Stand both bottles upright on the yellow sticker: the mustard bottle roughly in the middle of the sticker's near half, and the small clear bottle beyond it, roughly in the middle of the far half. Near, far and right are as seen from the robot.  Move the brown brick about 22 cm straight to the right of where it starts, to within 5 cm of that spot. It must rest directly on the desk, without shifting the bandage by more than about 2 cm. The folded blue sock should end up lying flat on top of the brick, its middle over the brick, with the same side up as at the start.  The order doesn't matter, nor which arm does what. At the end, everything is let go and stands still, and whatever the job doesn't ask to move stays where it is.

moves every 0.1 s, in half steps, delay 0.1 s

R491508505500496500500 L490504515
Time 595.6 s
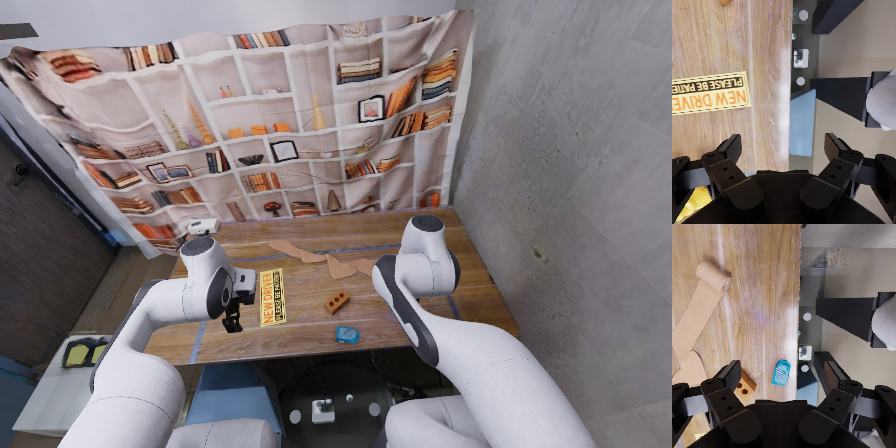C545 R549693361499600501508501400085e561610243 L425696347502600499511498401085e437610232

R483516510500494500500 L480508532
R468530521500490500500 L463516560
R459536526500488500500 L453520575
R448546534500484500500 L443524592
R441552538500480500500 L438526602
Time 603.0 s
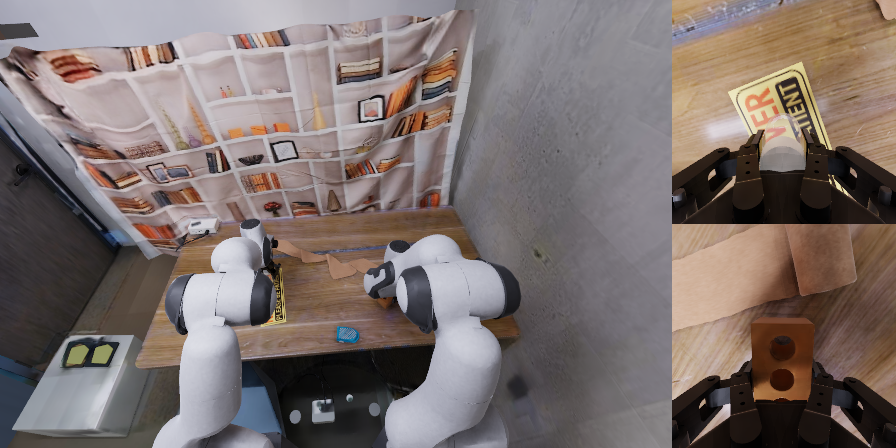C545 R550762399500600499567500426048e556615321 L420756422500600499599500485037e439628325

R500494500 L500496502
hold
hold
hold
hold
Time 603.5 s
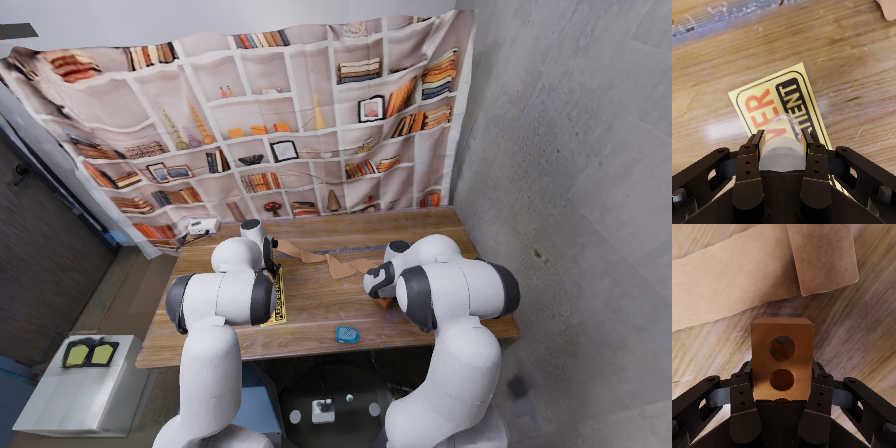C545 R550762399500600500568500426048e556615322 L420757422500600499599500485037e439629326

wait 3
R500510500 L500510500
R500518500 L500518500
R500522502 L500522502
R502518504 L500518504
R502508504 L500508504
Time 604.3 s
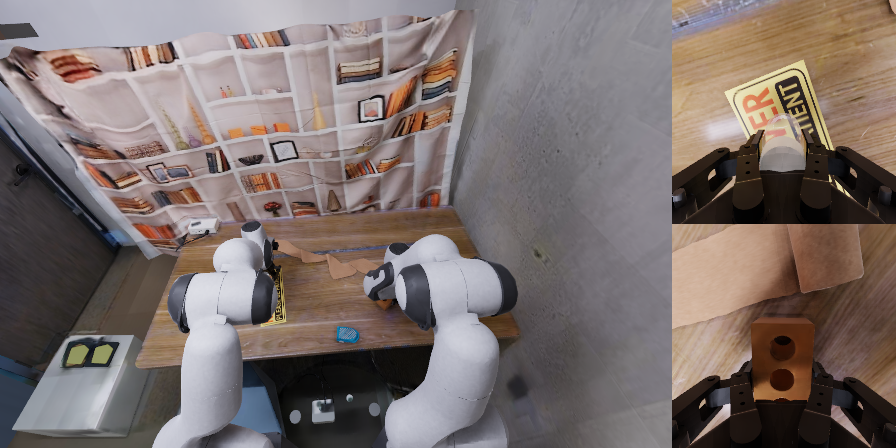C545 R550765398500600499568500426048e556616323 L420759421500600499599500485037e439630327

R502506504 L500504504
R500504502500500498537 L500502504500500500540
R500502502500500498537 L500502504500500500540
R500498504500500500537 L500500504500500500540
R502498504500500500530 L500498502500500500540
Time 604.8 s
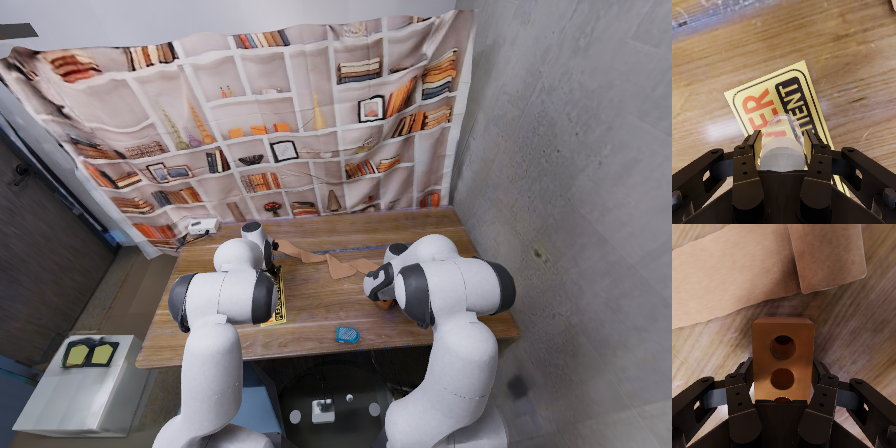C545 R550766398500600499568500426060e556616323 L420760422500600499599500485049e439630327

R500484500500500500520 L494482499500500500532
R496470498500500500511 L490464497500500500523
R493448493 L481434490500500500515
R491440491 L477418485500502500506
R469446470500512500500 L470400483500510500500
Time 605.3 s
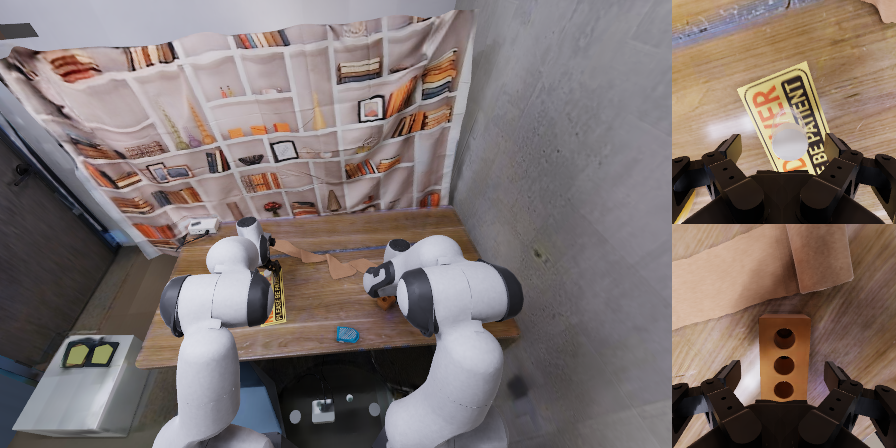C545 R549758398500600500568500426085e556613318 L417750421500600500599500485085e438625322

R447458452500524500500 L466392480500516502500
R425482431500536500500 L455390475500522502500
R423494431500544500500 L449394470498526500500
R427504431500546498500 L434410464498526500500
R425502433502546498500 L422420459500526500500
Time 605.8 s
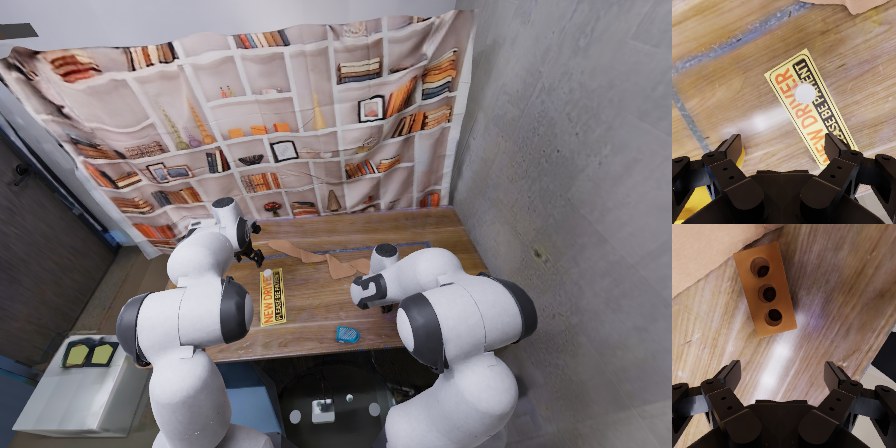C545 R534751384500600499543499410085e552607304 L406722415500600500595500467085e432614308

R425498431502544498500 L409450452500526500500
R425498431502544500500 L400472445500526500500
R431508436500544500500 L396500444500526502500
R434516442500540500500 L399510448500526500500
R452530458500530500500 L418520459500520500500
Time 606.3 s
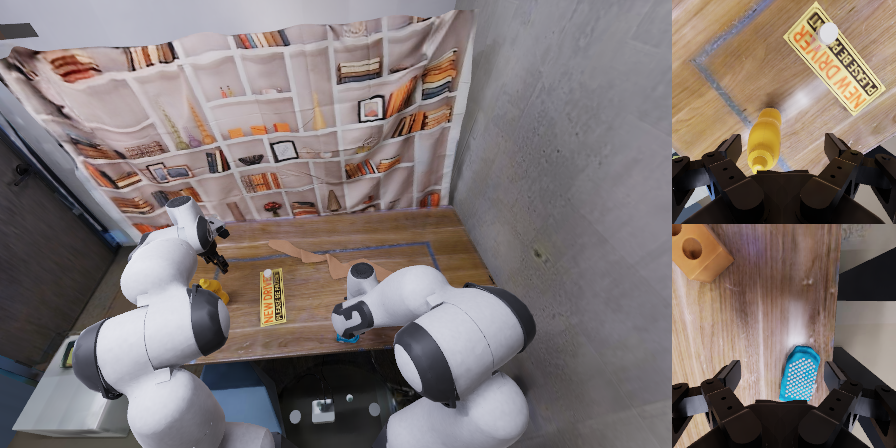C545 R515751366500600499502499400085e549605296 L381712401500600500584500446085e426609298

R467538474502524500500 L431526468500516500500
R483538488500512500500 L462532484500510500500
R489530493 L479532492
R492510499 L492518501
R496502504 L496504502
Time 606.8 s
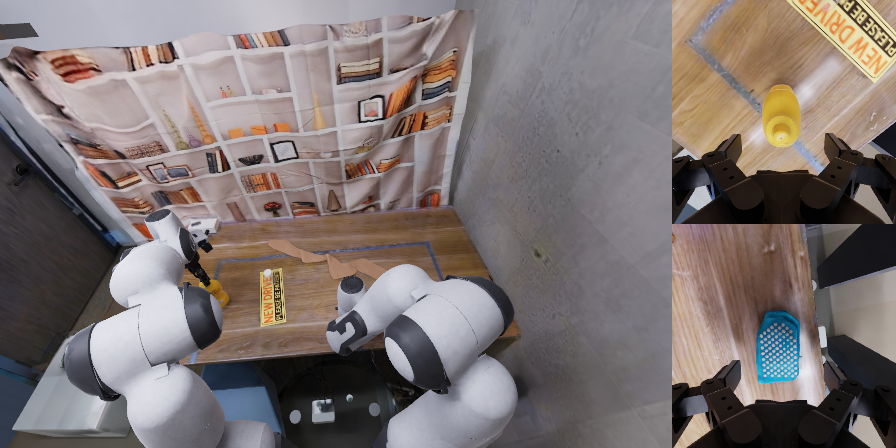C545 R509759360500600499489499401085e546607301 L368719394500600499578499438085e423610299

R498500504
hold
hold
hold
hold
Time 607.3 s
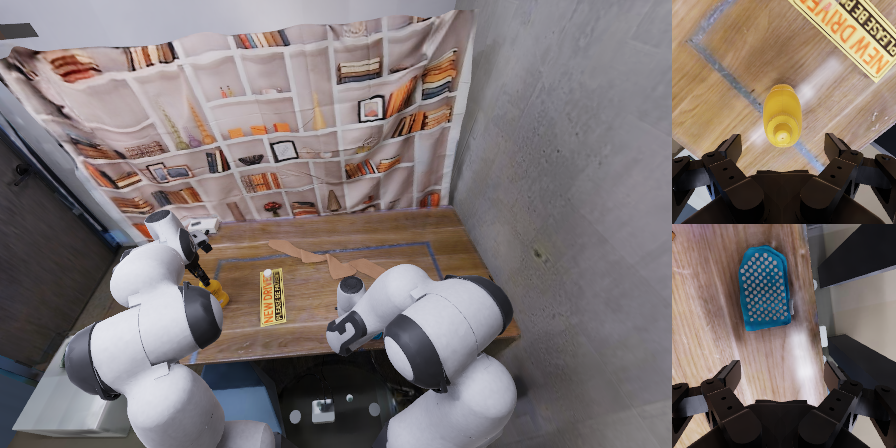C545 R508759360500600499489499401085e545607302 L368719395500600499578500438085e423610299

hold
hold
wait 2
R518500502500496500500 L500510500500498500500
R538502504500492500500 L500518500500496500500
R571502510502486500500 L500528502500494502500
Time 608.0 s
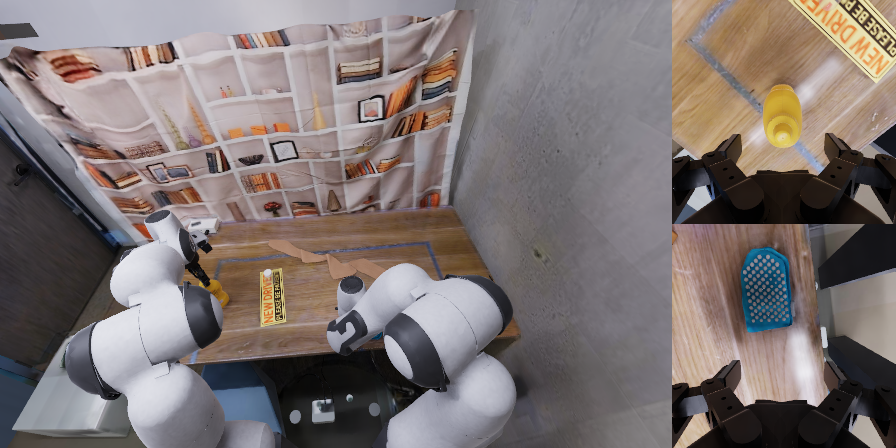C545 R510759361500600499491499400085e546607302 L368720395500600499579499438085e423610299

R587500512502480500500 L500532502502494502500
R581514511502488500500 L502530500
R563526509 L500526498
R528534503 L500518500
R510534501 L500514502
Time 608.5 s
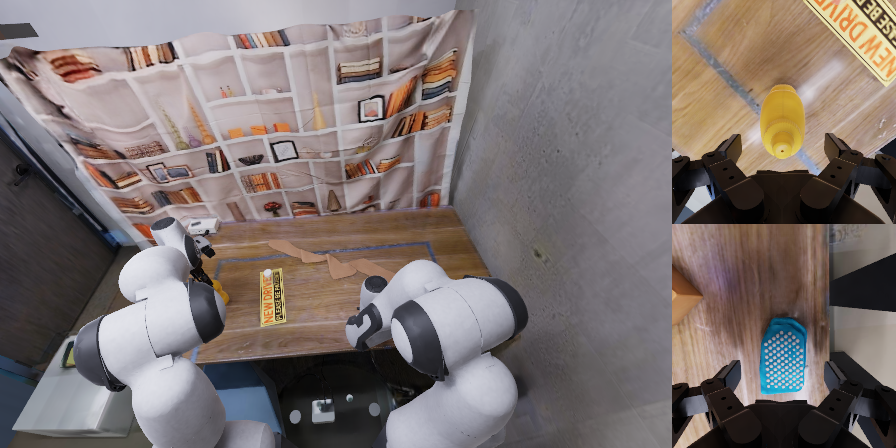C545 R528763363500600500500500400085e550607304 L367727394500600500581500441085e423612302

R498518502500500500460 L500508502500500500460
R498506502500500500460 L500506500500500500460
R500498502500500500460 L500502500500500500460
R500498498500500500460 L500502500500500500460
R500498498500500500460 L500500500500500500460
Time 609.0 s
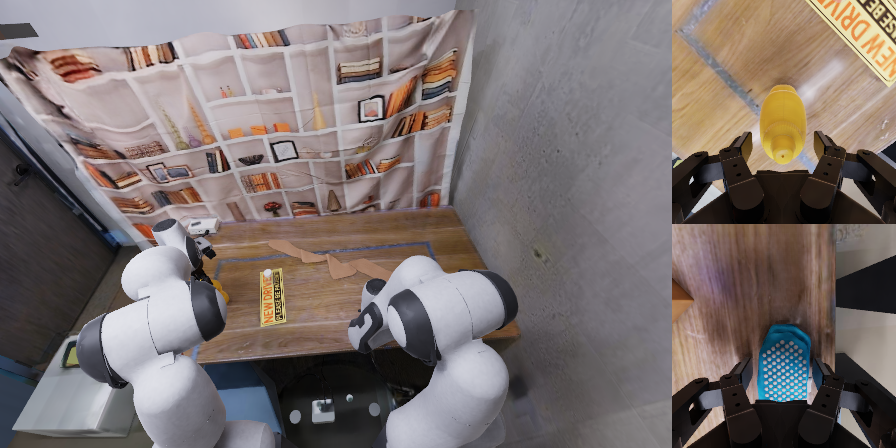C545 R529767364500600500500500400058e549609310 L367728395500600499581500441059e422612303

R500498500500500500460 L500500500500500500460
R500498500500500500460 L500500500500500500460
R500498500500500500460 L500502500500500500461
R500498500500500500460 L500500500502500500461
R500498500500500500460 L500500500502500500461
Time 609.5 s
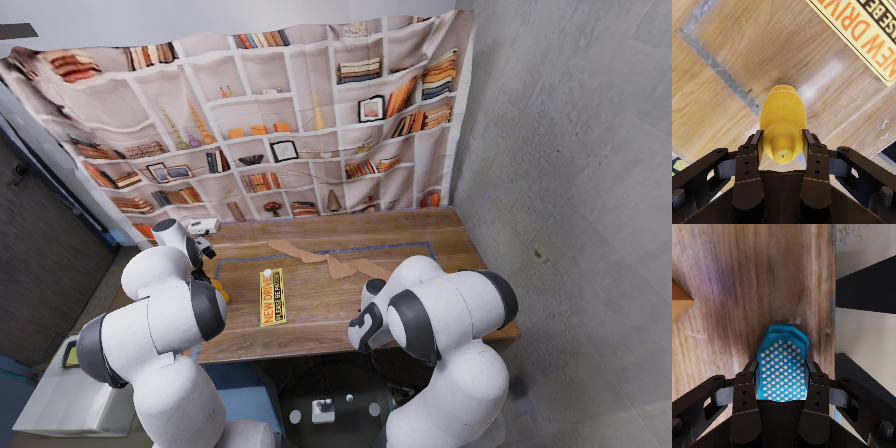C545 R529767364500600499500499400042e549609309 L367728395500600499581500441039e423612303

R500482500 L506482501
R502466502 L512462499
R505438507500488500490 L547446493
R511426509500478500490 L576446488498498500490
R526428535500464502490 L608470486
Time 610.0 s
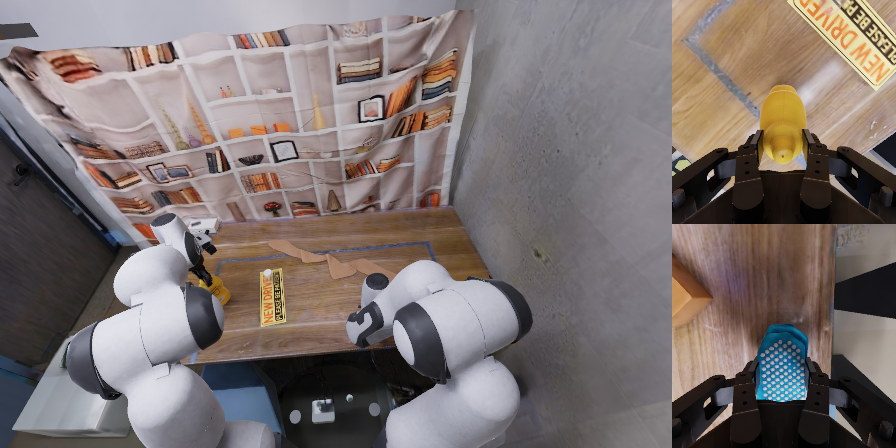C545 R529758365501600500506500400042e551606302 L373720394500600500581500441039e424609298

R540438559500454502490 L616490487500496502490
R553466582498452502490 L618502485500494502490
R555486589498450500490 L620500485502494502490
R553504588498450500490 L616498485502494502490
R553506588500452500490 L616502485
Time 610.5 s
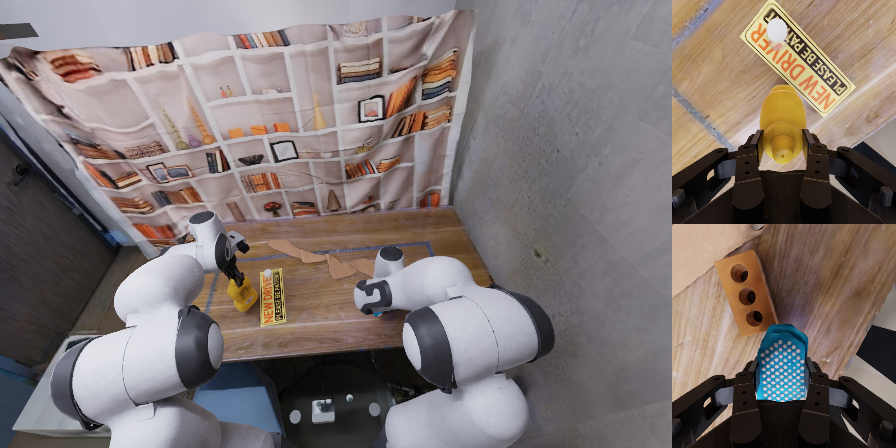C545 R540747383500600500548500412042e554605299 L405718391500600499583499444039e429605287

R546508574500464500490 L602514487500496500490
R536512560500476500490 L587520492
R518522534498488500490 L549528495
R512524521 L526530499
R503514506 L504520500
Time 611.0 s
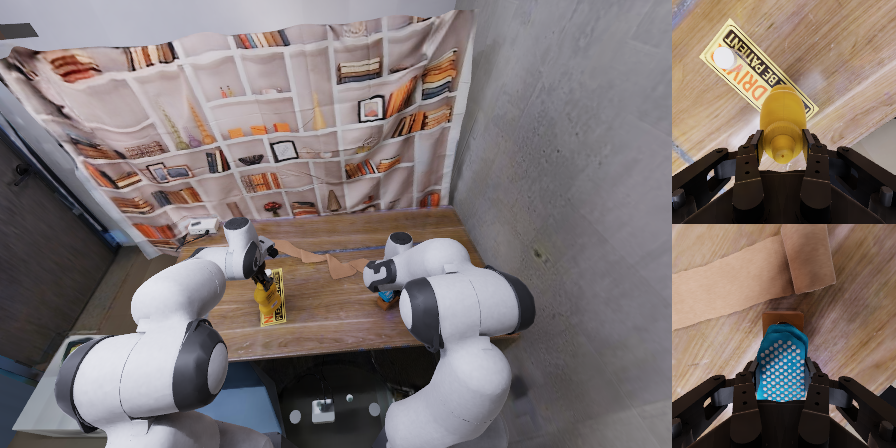C545 R550751398501600499567499426042e556610312 L427722389500600499584499446039e432604284

R502502504 L502506500
L502496500
hold
hold
hold
hold
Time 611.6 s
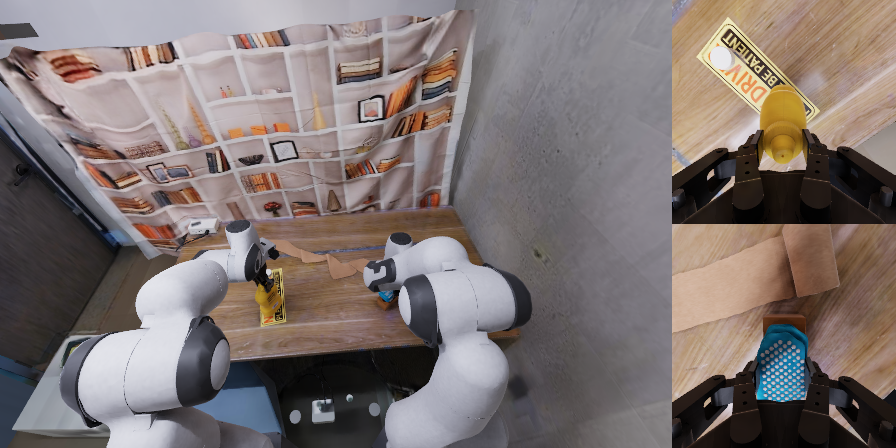C545 R550752399501600499567499426041e556611314 L427724389500600500584500446039e432605285

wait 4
R498510500 L498508500
R498518500 L498518500
R500522502 L500520502
R502518502 L500518504
R502508502 L500508504
R500506502 L500506502
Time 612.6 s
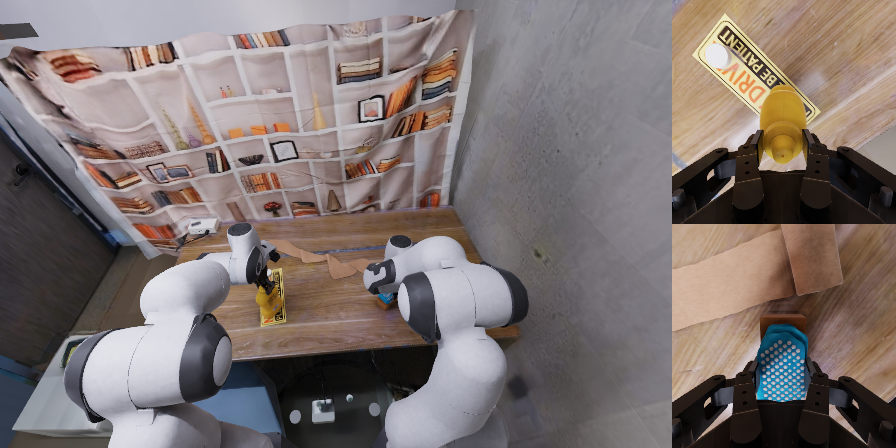C545 R550755398500600499567499426041e556612316 L427727389500600500584500446039e432605286

R500504504500500500540 L500502502500500500540
R500502504500500500540 L500502502500500500540
R500498504502500500540 L500500502500500500540
R500498502500500500536 L500498502500500500539
R500478500500500500527 L500478502500500500530
